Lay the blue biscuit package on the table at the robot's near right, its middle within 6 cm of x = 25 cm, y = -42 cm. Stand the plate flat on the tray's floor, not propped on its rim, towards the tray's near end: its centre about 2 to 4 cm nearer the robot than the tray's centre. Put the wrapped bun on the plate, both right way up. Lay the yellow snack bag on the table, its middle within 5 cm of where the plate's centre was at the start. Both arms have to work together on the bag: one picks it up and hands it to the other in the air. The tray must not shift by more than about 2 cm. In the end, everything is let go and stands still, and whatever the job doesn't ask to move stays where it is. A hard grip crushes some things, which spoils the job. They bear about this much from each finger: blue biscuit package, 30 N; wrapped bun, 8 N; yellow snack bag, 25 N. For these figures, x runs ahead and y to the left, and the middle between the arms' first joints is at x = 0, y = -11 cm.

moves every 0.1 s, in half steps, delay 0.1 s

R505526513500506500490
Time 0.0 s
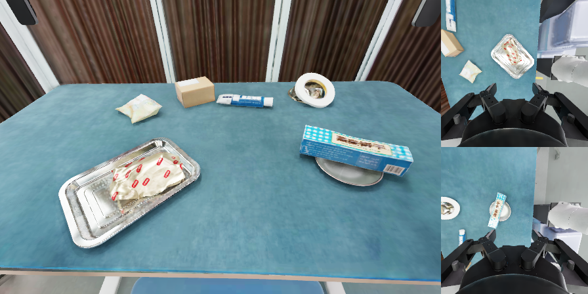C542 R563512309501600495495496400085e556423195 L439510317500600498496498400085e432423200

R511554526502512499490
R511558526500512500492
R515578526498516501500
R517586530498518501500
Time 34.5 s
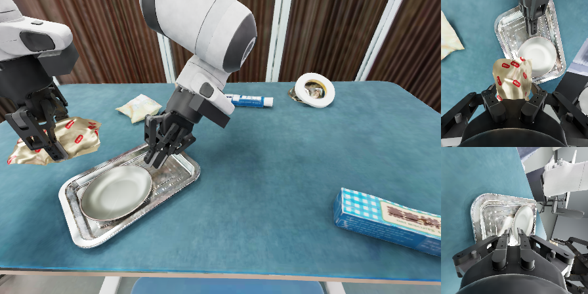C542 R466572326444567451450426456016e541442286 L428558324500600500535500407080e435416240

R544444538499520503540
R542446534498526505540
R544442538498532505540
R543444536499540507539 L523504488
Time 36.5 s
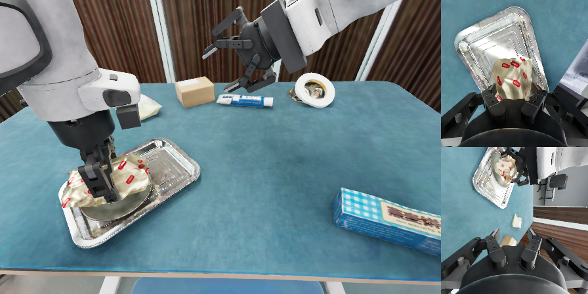C542 R500536353422556528447417517066e554420253 L450573311496600497536499407080e439417250

R525484518501526502500 L509526505
R524486516500524500500 L509518507
R522488517500524500500 L509512507
R521488515500522500500 L509510507
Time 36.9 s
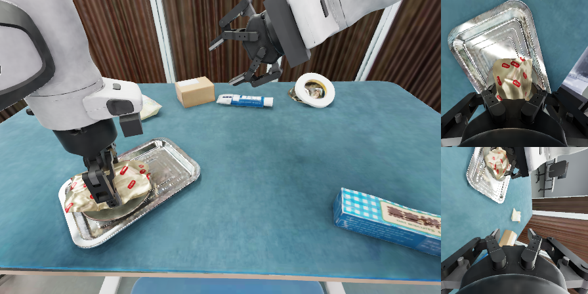C542 R503534355425555536450417523066e554419250 L450575311496600497536499407080e438418254

R519488514500520500500 L509510505
R519490514500520500500 L508510503
R519490514500520500500 L504508500
R513494512500516500500 L503504501
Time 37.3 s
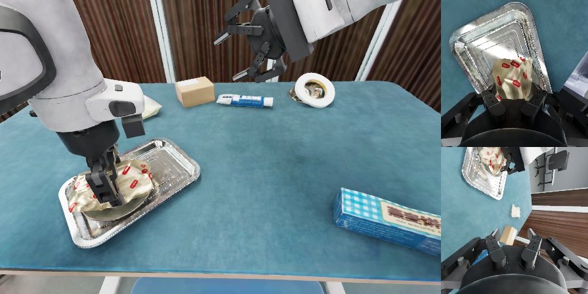C542 R505532357427555541452416526066e554418248 L451576312496600498536500407080e438419255

R509498507500512500500
R507500506500510500500
R506502504499508498500
R504502505499508498500
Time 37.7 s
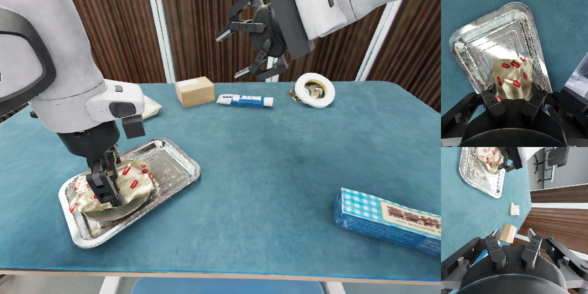C542 R506531358428554543454416528066e554418247 L451576312496600499536500407080e438419256

R504502505499508498500
R502502504500506500500
hold
R496502500
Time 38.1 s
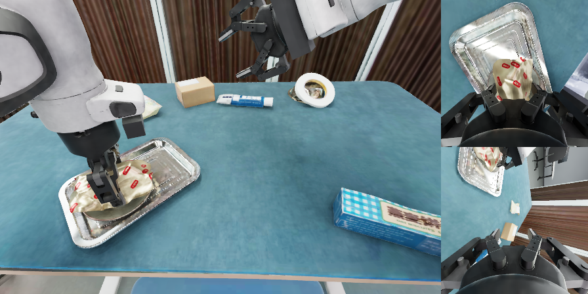C542 R507531358429554545455416530066e554418247 L451577312496600499536500407080e438419256

R496502500
hold
hold
hold
